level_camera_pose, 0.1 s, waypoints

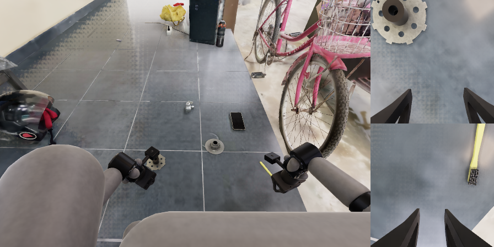R 369 691 322, -2 100 4, 92 0 39, 28. L -156 692 365, 19 94 28, 82 1 -57, 58. Base. Camera 769, 0 72 70, 100 0 0
R592673330498600504592500539028 L461673341519594528582501443058 B500500500

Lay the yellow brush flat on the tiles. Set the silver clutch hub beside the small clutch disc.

R592673330499600504592500539028 L461673341518594529582502443060 B520499500
